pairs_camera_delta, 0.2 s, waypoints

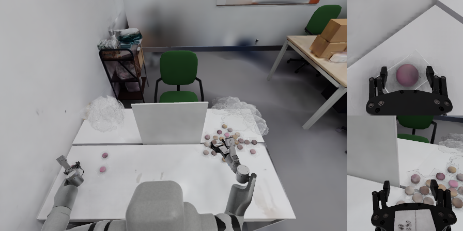R 279 173 1034, -27 -50 82, 96 -25 17, 70. L -718 365 1151, -59 -2 80, 67 -57 48, 68. Camera 1124, -2 -66 -75

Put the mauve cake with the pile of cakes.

L: position x=-2 y=+3 z=+5 rotation rx=-0.2 ry=-0.1 rz=-0.3 grip=-3
